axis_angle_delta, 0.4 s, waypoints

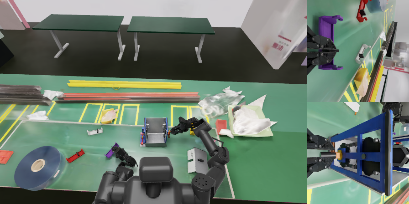R 538 -151 150, -4 71 -71, 100 6 0, 18. L 388 366 65, 55 75 -38, 83 -55 11, 8. Camera -105 0 1324, 64 2 -77, 4 -100 1

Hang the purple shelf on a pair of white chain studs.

right position: 0.0 0.0 0.0; gripper: 0.9
left position: -1.8 -16.2 2.8; rotation: -0.78 0.20 -0.59 28.7; gripper: 0.0
